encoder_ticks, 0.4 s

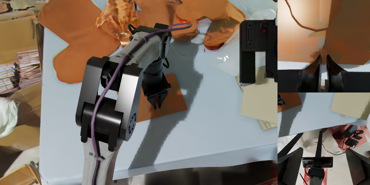R joints -12 85 109 -87 -5 -9, 272 -197 315, 46 -1 -89, -2 -100 0, 87. L joints -17 133 104 -64 0 -36, 380 13 15, -4 1 -100, 33 -95 -2, 8. Camera 2 6 721, 51 8 -86, 4 -100 -7
1916,3014,3292,1057,1995,1944,87,1853,3558,3229,1326,2047,1639,8

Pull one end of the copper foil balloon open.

1916,3014,3292,1057,1995,1944,87,1852,3510,3232,1301,2048,1638,0
